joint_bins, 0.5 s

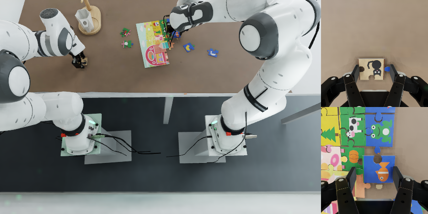R joints 14 10 13 -128 3 146 13, 512 -127 34, 11 14 -98, 21 -97 -12, 61. L joints 2 -24 -8 -166 -5 143 89, 338 398 8, 0 0 -100, -100 -4 0, 67. Camera -250 -27 913, 33 -1 -94, 0 -100 1

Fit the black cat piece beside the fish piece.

136 143 124 151 115 97 139 149 128 128 128 128 128 128 128 170
